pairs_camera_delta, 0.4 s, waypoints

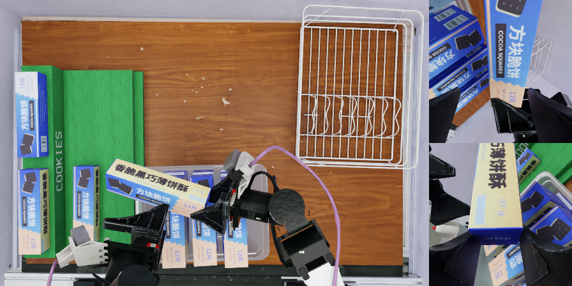R -31 128 687, -96 -16 21, 27 -62 74, 44. L -109 155 653, 8 -65 76, 17 -74 -65, 84. Camera 971, 0 2 -100

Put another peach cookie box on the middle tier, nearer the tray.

R: position x=+0 y=+0 z=+0 rotation rx=+0.1 ry=+0.0 rz=+0.0 grip=-44 | L: position x=-13 y=-11 z=+0 rotation rx=+2.2 ry=-2.9 rz=-4.5 grip=+1
